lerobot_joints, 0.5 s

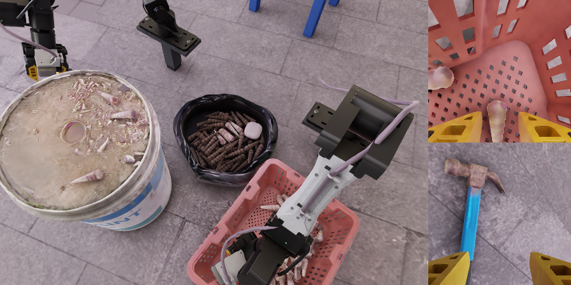R joints -31 101 55 -20 -19 -92, 357 -453 187, 50 9 -86, 80 -43 42, 47. L joints -1 131 66 -6 17 16, 430 261 57, 32 -28 -90, -37 -92 16, 28. Camera 512 262 845, -36 -28 -89, -59 81 -1
{"right_j1.pos": -30.5, "right_j2.pos": 101.3, "right_j3.pos": 55.3, "right_j4.pos": -20.1, "right_j5.pos": -18.8, "right_j6.pos": -91.8, "right_grip.pos": 50, "left_j1.pos": -0.6, "left_j2.pos": 130.5, "left_j3.pos": 66.1, "left_j4.pos": -5.9, "left_j5.pos": 16.8, "left_j6.pos": 16.4, "left_grip.pos": 30}

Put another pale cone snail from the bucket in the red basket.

{"right_j1.pos": -30.5, "right_j2.pos": 101.3, "right_j3.pos": 55.3, "right_j4.pos": -20.1, "right_j5.pos": -18.8, "right_j6.pos": -91.8, "right_grip.pos": 51, "left_j1.pos": -0.5, "left_j2.pos": 123.3, "left_j3.pos": 66.8, "left_j4.pos": -13.8, "left_j5.pos": 16.9, "left_j6.pos": 17.8, "left_grip.pos": 30}
